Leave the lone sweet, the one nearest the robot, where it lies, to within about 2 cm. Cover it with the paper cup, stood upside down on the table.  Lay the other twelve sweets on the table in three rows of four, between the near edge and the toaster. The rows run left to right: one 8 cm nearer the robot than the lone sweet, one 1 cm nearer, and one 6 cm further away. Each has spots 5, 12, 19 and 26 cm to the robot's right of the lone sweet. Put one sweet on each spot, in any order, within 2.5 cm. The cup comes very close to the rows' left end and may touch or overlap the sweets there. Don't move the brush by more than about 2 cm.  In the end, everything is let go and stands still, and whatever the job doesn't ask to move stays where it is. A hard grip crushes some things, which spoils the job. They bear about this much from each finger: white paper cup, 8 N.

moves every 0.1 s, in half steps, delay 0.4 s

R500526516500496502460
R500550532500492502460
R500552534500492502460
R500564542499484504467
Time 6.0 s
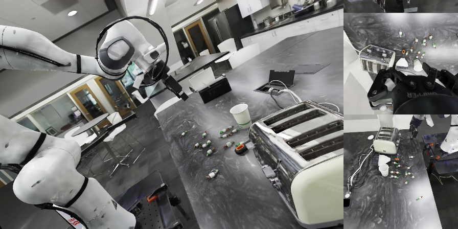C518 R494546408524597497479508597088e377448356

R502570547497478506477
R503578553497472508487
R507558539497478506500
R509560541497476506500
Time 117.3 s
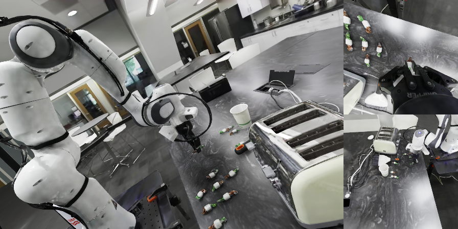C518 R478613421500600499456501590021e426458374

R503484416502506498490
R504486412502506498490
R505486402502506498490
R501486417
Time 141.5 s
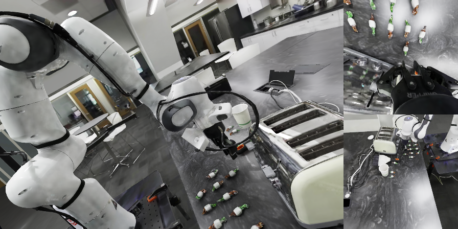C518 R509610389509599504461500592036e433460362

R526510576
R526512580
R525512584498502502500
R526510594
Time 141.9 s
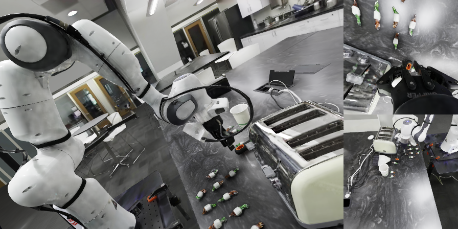C518 R512610402511599506459499591036e435462366

R522510578496502501500
R522510581
R523512584496502501500
R526512592496502501500
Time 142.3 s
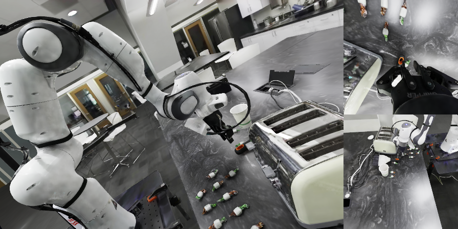C518 R515610414513599508458498591036e437464370

R522512578
R524514580496502501500
R526514582494500501500
R526514592
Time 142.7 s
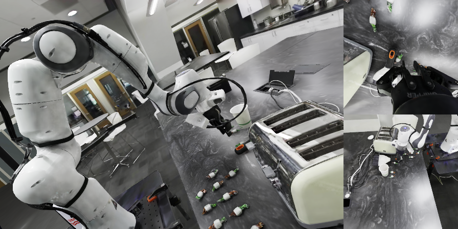C518 R517610426514599509456498590036e439467375

R522514578494502501500
R522518580496502501500
R523522574496504501500
R523524570494504503500
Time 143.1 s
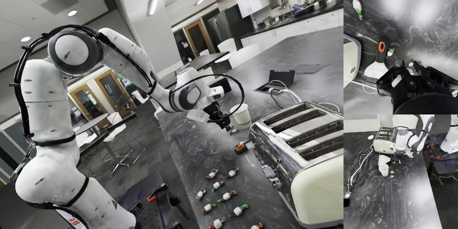C518 R520610437516598510454498589036e441470380

R520524563494504503500
R516522550494504503500
R513526540494506503500
R512528530494506503500
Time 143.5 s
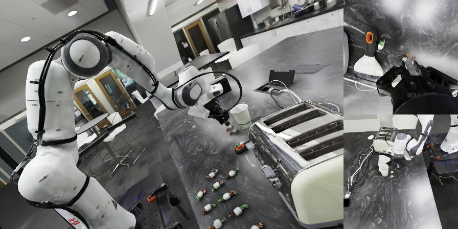C518 R523610448516598511452498588036e442474384

R511530526494506503500
R509528523494506503500
R507528523494506503500
R505526525492504503500
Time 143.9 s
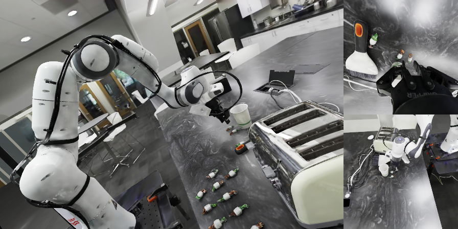C518 R525612455516598511452498588036e444478388

R503524525492504503500
R503522523494506503500
R502518516494506503500
R500514512494506503500
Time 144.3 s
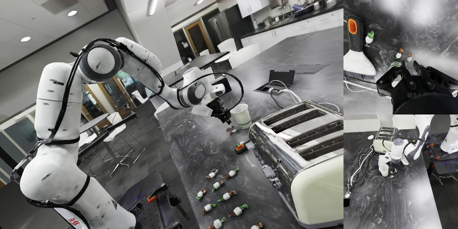C518 R526615457516598511452498588036e446481389

R499512508494506503500
R499510508494506503500
R497510508494506503500
R497510508494506503500
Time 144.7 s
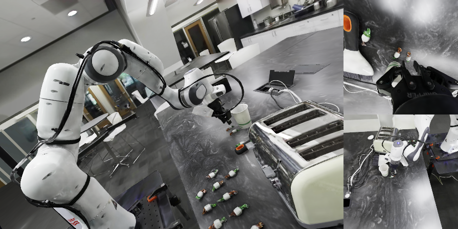C518 R526616459516598511452498588036e447483390

R497510508494504503500
R497510508494504503500
R497510508494504503500
R497510508494504503500
R497512508494504503500
R497510508494504501500
R499508508
R499506504
R500504502
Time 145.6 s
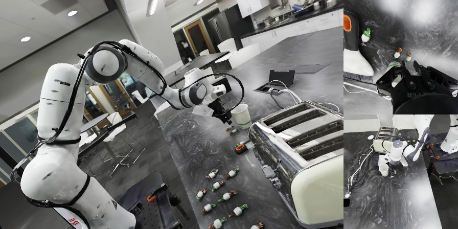C518 R527617459516598510452498588036e447484391

hold
hold
hold
hold
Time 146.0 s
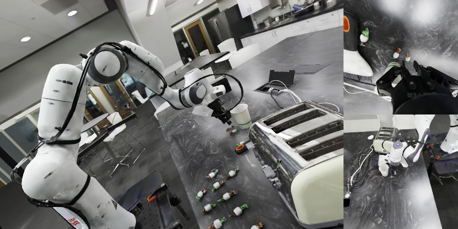C518 R526618460516598509453499588036e446484392

hold
R499508504500518500507
R499514508500534500507
R498518512500546500505
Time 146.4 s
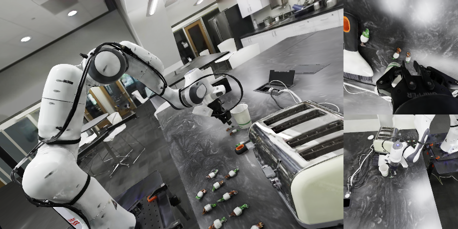C518 R526618460515598508454500589036e446485393

R496522516500552500500
R498530514502546500500
R503536510502538502500
R505540507504524503500
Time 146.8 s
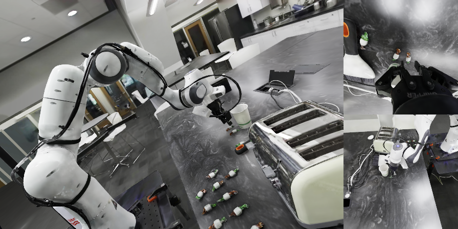C518 R527619460516598506463501593043e446485395

R510540503504514503500
R508530501504508503460
R506518503504506503460
R503508504504504503461
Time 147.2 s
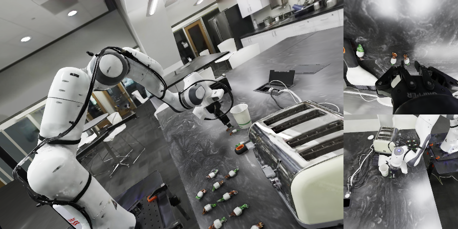C518 R526623462518598501483502599043e444488400

R499502506506502503471
R497500506504502503478
R496502503504502503478
R496502503504502503478
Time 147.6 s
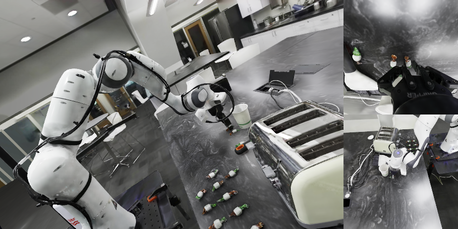C518 R527627462518598500487502599026e445492402

R496502503
R496502501
R496502501
R496502501
R490470497
R483436492
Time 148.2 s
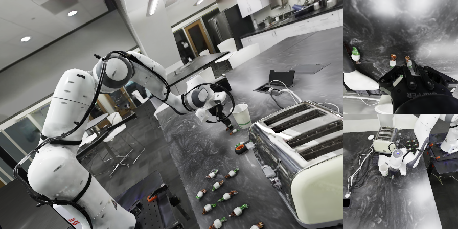C518 R527627462518598500487502599023e445492402

R472412454
R457396414
R447416384
R444440372
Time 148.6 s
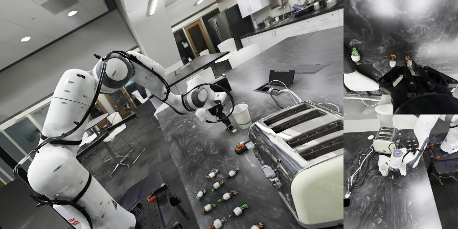C518 R528626463518598501489501599023e444490401

R444462372
R452476403504496503490
R455484409506494501490
R459484410506494499490
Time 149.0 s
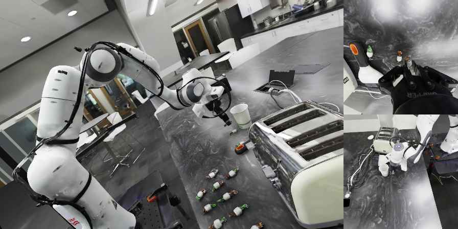C518 R526616454518598500490502599023e441482397

R460484402506494499490
R465482417504494499490
R465480415504494499490
R463478414504494499490
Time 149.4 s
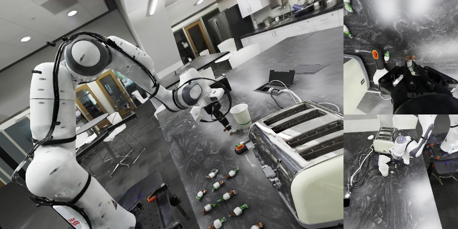C518 R522614440517599499491502600023e439475390

R462480406504494499490
R466480421504494497490
R467480417504494497490
R465480413504494497490
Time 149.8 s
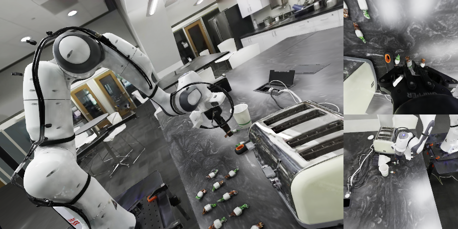C518 R520615428516599499491502600023e438471385

R464480405504494497490
R468480421504494497490
R466478419504494497490
R467478417504492497490
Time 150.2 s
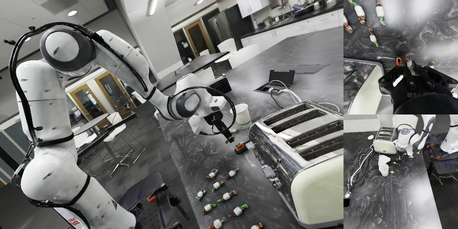C518 R517615416516599499492502600023e437468380

R463478410504492497490
R467478427504492497490
R465480427504494497490
R463480427504494497490
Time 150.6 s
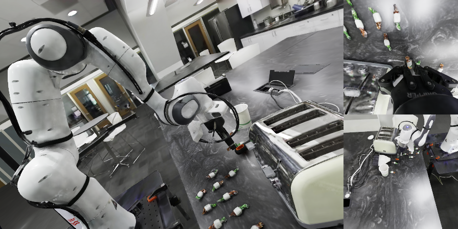C518 R515615403516599499492502600023e436465375

R462482418506494497490
R466480433507494495490
R469488429505494495490
R467498427505494495490
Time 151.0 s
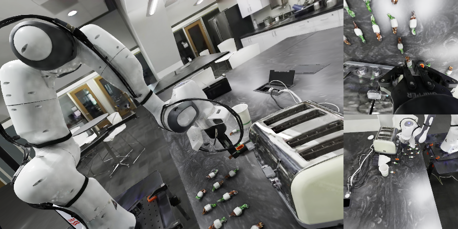C518 R513615391515599499492503600023e435463370

R467504427505494495490
R471502444505494495490
R477512461505494495490
R483522478503494494490
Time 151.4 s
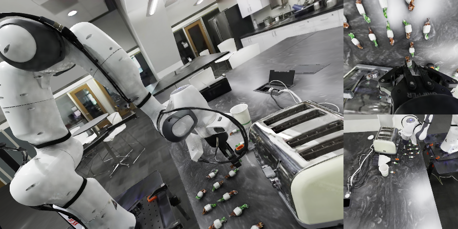C518 R510615379515599499492502600023e435462364

R485530488503494496490
R487532490503492496490
R491526489503492496490
R497522490503494494490
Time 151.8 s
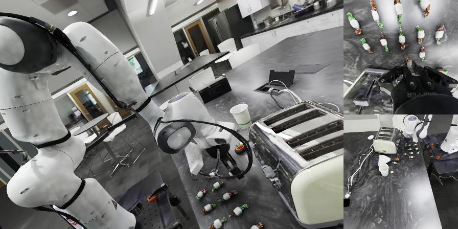C518 R507617369515599500492501600023e436462360

R501518492503494494490
R503516494503494494490
R504516497503494494490
R504516497501494494490
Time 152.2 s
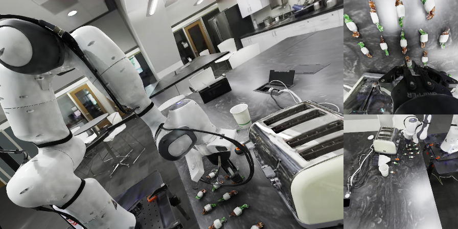C518 R505622368514599500492501600023e439464359

R504514497501494494490
R504508499501494494490
R506502501501494494490
R506498503501492494490
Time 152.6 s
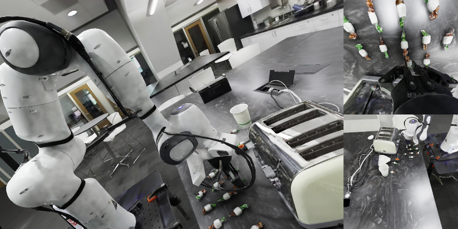C518 R505625367514599501492501600023e441466359

R504498503501492494490
R502498502501492494490
R502498502501494494490
R502498502501494494490
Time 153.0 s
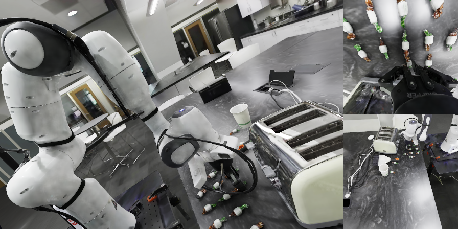C518 R505627366515599501492501600023e443468359

R502498502501494496490
R500498502501494496490
R500498502503494496490
R500498502503494496490
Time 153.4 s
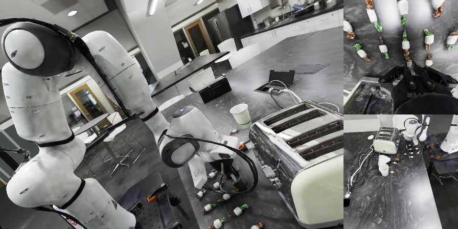C518 R505627366515599501492501600023e443468359

R500498502501494496490
R500498502501494496490
R500498502503494496519
R500498502503494496519
R500498502501494496519
R502496502501494496512
R502496502501494494500
R502496502501494494500
R501496504503494496500
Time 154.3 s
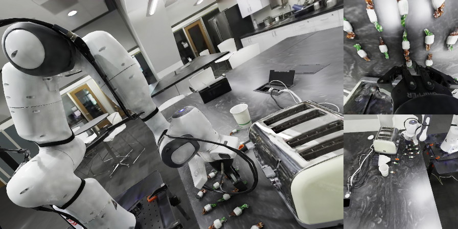C518 R505627366515599501492501600040e443468360

R501496504503494496500
R501494504503494496500
R501494504503494496500
R499494504503494496500
R499496504503494496500
R501462508503494496500
R502428512503496494500
R510404550501498494500
R511390582501502496500
R509410604500506498500
R508434612500508498500
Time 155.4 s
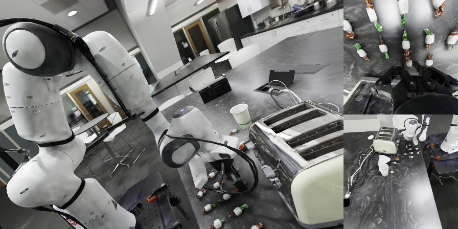C518 R506627367516599501492501600042e442467360

R507462604500508498500
R505480569500506498500
R508488562500506500500
R514494564500508500500
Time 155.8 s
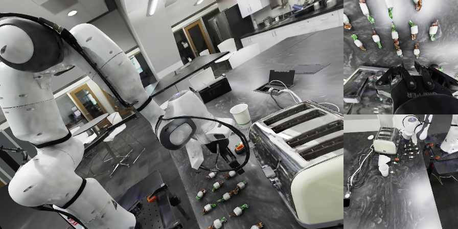C518 R510615378518598501492501600042e435462363

R518496577500508500500
R515500567
R517502571500506500500
R519504573500506500500
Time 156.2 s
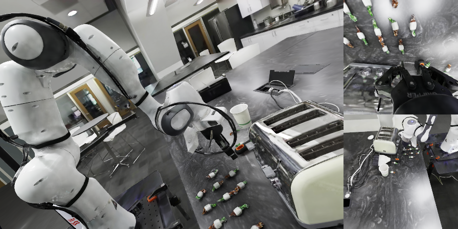C518 R511612391519598501495500600043e432461370

R522504581500508498500
R517504567
R517504571498506500500
R521504573498506500500
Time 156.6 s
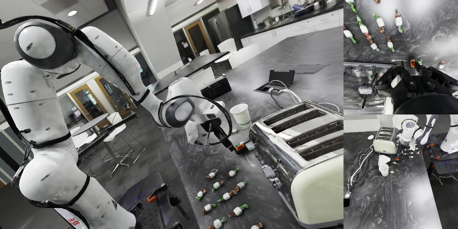C518 R514611402520598500498500600043e432463376

R524502582498508500500
R519502567
R519504569500506500500
R523506574500506500500
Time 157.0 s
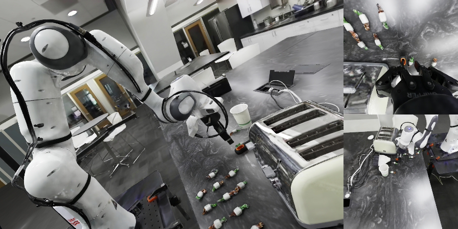C518 R516611414521598500501500600043e433465382

R526506582500508500500
R519506567500506500500
R519512567500506500500
R520514561
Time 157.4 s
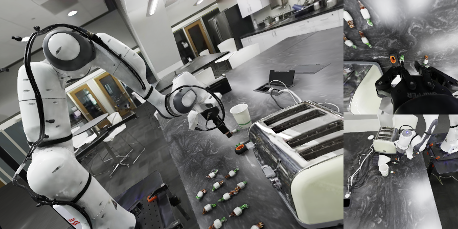C518 R519611426522598499504500600043e433468387

R521516557500506500500
R519516553
R515514538
R512516528
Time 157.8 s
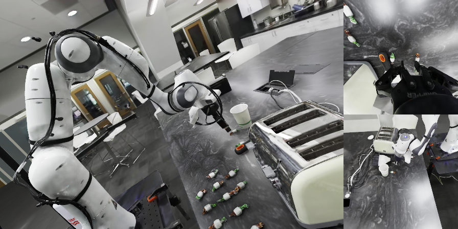C518 R522611437522598499507500600043e434472392

R512518518
R510520513
R508520513
R506518513
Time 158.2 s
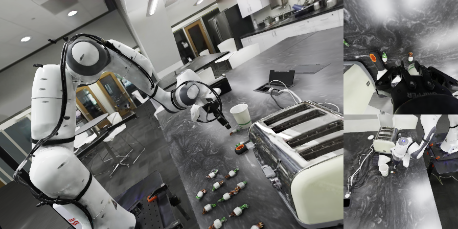C518 R524613445523597498508500600043e436476396

R506518515
R504516515
R502514512
R501510508
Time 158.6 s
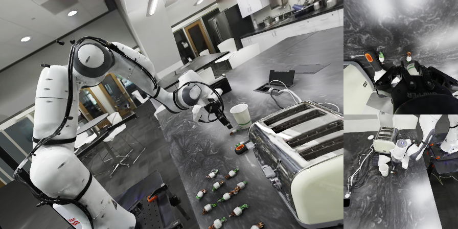C518 R526615447523597498508500600043e437479398

R497506506
R497504504
R496502501
R496502501
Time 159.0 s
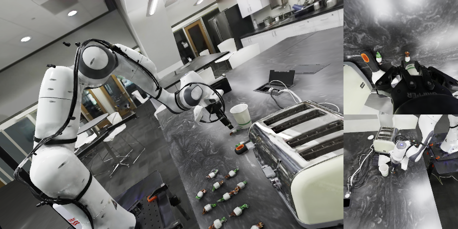C518 R527617449523597498508500600043e438481399

R494502501
R494504501
R494504499
R494504499
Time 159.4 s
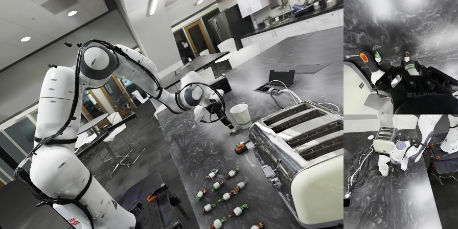C518 R528618449523597498509500600043e438482400

R494502499
R494502501
R494502501
R494502501
R498516500
R504532501
R508544501
R514552502
R516548502
R518542502
R516526502502498498460
R514514502504498499460
R512506504504498499461
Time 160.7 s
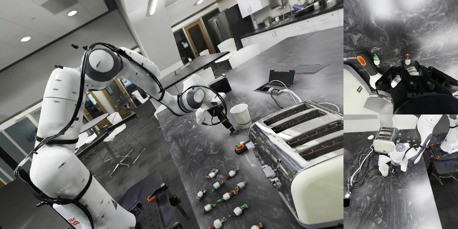C518 R528623449522598496509502600043e440485401

R510500501504498499471
R510500501504498499479
R508502499504498499479
R506502499504498499479
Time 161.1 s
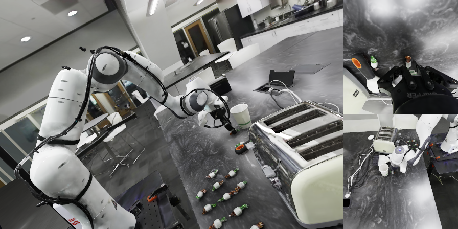C518 R529627449521598496509503600025e441488403

R506502499
R506502499
R506502499
R506502499
R499472496
R491442493
R475416460
R459398428
R451414397502494502490
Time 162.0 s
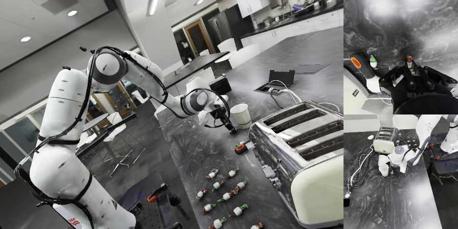C518 R529627449522597496509502600021e441488403

R449436382500492502490
R449458380500492502490
R455474411500492500490
R458482418500492500490
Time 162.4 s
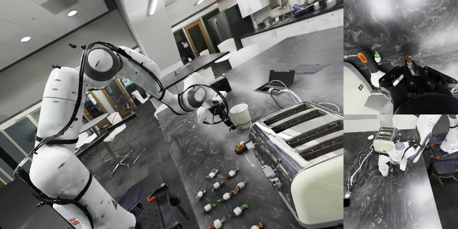C518 R530619446523597497510500599021e439483399

R460484418500492500490
R462484406500492500490
R468482423500492500490
R468480419500492498490
